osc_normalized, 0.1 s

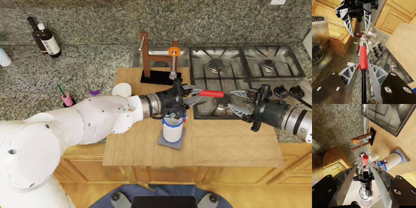R 404 -211 312, 64 69 -34, -49 3 -87, 43. L 453 -118 280, 39 -90 -20, -35 5 -94, 21. Camera -3 -2 877, 57 4 -82, 3 -100 -3

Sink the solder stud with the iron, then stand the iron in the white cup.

[0.042, 0.049, -0.029, -0.006, -0.001, -0.018, -0.02, 0.000, 0.000, 0.000, 0.000, 0.000, 0.000, 1.00]
